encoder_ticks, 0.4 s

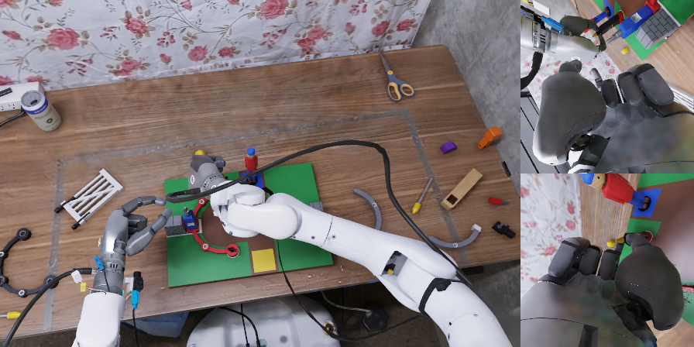R joints -16 -20 -61 -101 -89 15 53, 571 53 119, 49 -54 -68, -74 -67 -1, 7, tips -62 -156 221, -60 -171 223, -24 -140 128, -9 -151 127, 10 -155 115. L joints 87 27 -6 -133 -12 19 3, 476 180 220, 34 -91 -23, 79 41 -45, 23, tips -65 156 207, -65 188 207, -31 151 116, -11 156 108, 6 158 101. Camera 112 38 1037, 45 -8 -89, -17 -98 0
1869,1816,1354,903,1031,2217,2650,7,-62,-156,221,-60,-171,223,-24,-140,128,-9,-151,127,10,-155,115,3039,2350,1980,530,1906,2266,2082,23,-65,156,207,-65,188,207,-31,151,116,-11,156,108,6,158,101

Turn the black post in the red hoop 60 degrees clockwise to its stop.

1869,1817,1356,904,1036,2215,2651,26,-66,-149,224,-63,-179,226,-24,-140,128,-9,-151,127,10,-155,115,3039,2350,1980,530,1906,2266,2082,24,-65,157,207,-65,188,207,-31,151,116,-11,156,108,6,158,101
